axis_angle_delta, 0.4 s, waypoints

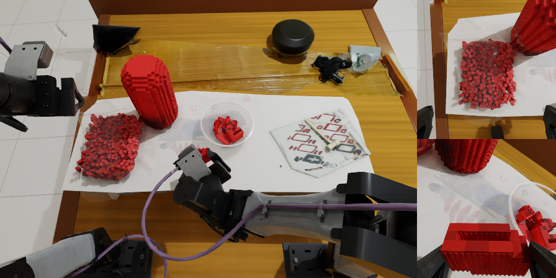R 235 47 101, 84 26 -48, 46 -80 37, 64. L 277 326 308, 47 1 -88, 2 -100 0, 90. Camera -1 0 700, 44 4 -89, 2 -100 -4

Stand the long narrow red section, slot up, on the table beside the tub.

right position: -1.4 1.8 -6.0; rotation: 0.96 -0.12 -0.24 25.7; gripper: 5.7
